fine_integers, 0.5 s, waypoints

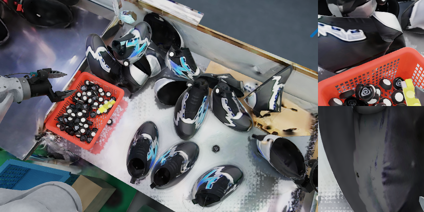R 453 -429 90, 17 28 -95, 92 -39 5, 82. L 342 508 174, 69 -39 -61, -47 -88 3, 83. Camera 152 15 992, 31 16 -94, 45 -89 0
45342,-42877,8993,-24666,-16499,-4450,8195,34182,50770,17417,25465,-6183,12459,8260

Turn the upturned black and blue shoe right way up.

53821,-38217,11913,-23699,-20024,-3265,8195,34183,50770,17417,25465,-6183,12459,8260
